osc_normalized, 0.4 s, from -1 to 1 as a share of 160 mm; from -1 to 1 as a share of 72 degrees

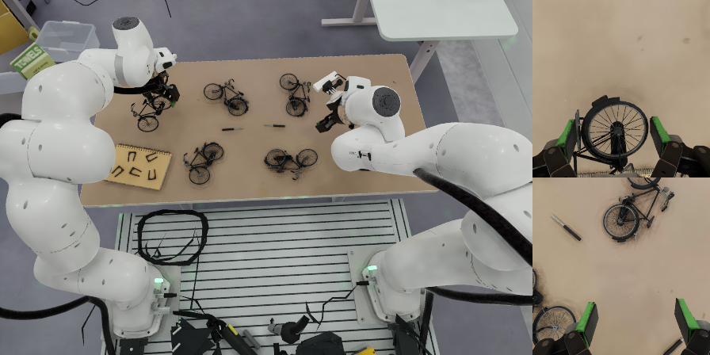R 476 -231 118, 49 18 -86, 59 -79 18, 81. L 603 341 61, 0 1 -100, -29 -96 -1, 77. Camera -143 4 1028, 41 -2 -91, -5 -100 0

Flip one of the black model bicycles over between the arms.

[0.000, 0.000, 0.000, 0.000, 0.000, 0.000, -1.00, -0.176, -0.345, -0.043, 0.004, -0.009, -0.606, 0.11]
